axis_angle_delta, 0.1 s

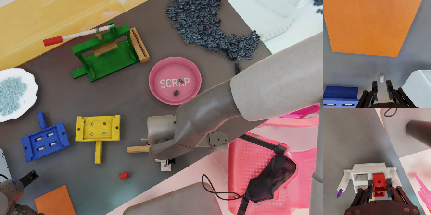R 300 -79 72, 0 0 -100, -96 27 0, 25. L 368 345 27, 32 12 -94, -33 94 0, 18. Camera 168 -52 855, 32 -5 -95, -32 -95 -6

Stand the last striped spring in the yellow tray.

right position: 0.1 0.0 -0.7; rotation: -0.58 -0.80 -0.15 0.2; gripper: 0.0
left position: 0.2 0.1 -0.8; rotation: 0.99 0.13 0.04 0.1; gripper: 1.8
